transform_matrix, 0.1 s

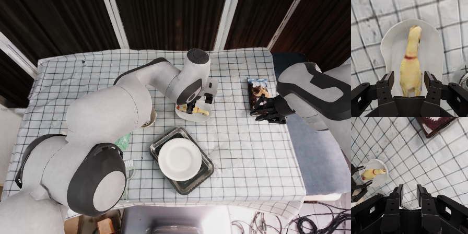R 557 -309 164, 8 42 -90, -54 -74 -40, 24. L 651 -70 46, 0 0 -100, -98 20 0, 52. Camera 233 -17 865, 40 2 -92, 3 -100 -1
right matrix: 0.838 -0.539 0.085 0.557 -0.520 -0.743 0.422 -0.309 -0.164 -0.398 -0.903 0.164; gripper: 0.024
left matrix: -0.202 -0.979 -0.003 0.651 -0.979 0.202 0.001 -0.070 0.000 0.004 -1.000 0.046; gripper: 0.052

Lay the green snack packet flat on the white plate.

right matrix: 0.838 -0.538 0.085 0.557 -0.520 -0.743 0.422 -0.309 -0.164 -0.398 -0.903 0.164
left matrix: -0.176 -0.983 -0.057 0.639 -0.984 0.177 -0.012 -0.045 0.022 0.054 -0.998 0.107
